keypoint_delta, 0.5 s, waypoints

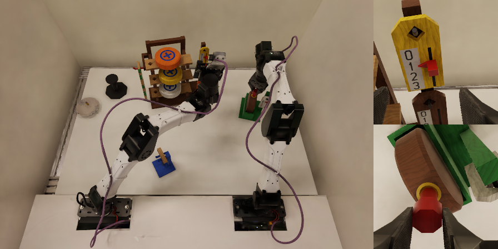R 329 808 657, 27 91 31, 71 2 -70, 22. L 87 677 690, -4 -13 99, 99 11 5, 60. Camera 964, 1 86 50, 100 -1 0

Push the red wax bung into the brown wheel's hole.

R500522506516505474484503505 L500500500504500500496499500
